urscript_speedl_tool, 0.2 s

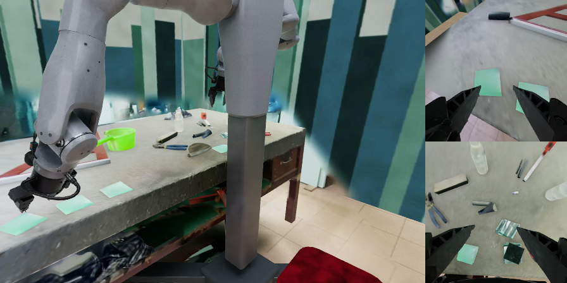R 29 206 1254, -18 97 18, 71 0 71, 81. L -434 337 522, -59 78 21, 38 4 92, 63. Camera 384, 0 31 95, 100 0 0

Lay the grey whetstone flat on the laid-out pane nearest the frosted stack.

speedl(in_tool([0.000, 0.000, 0.000, 0.00, 0.00, 0.00]), a=5) # right
rq_move(0) # right
speedl(in_tool([0.049, 0.106, -0.050, -0.04, -0.09, 0.16]), a=5) # left
rq_move(63) # left
